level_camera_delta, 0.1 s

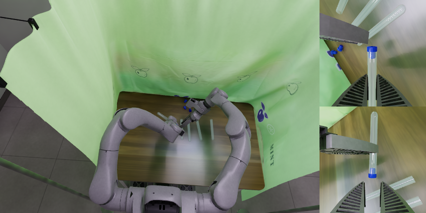R 157 1233 617, -55 82 -17, 33 40 85, 34. L 68 1234 645, 1 80 60, -55 51 -67, 17. Camera 1334, 0 85 53, 100 0 0

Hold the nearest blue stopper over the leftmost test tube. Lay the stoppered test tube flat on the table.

R523486498501501499502 L466501509490500503483
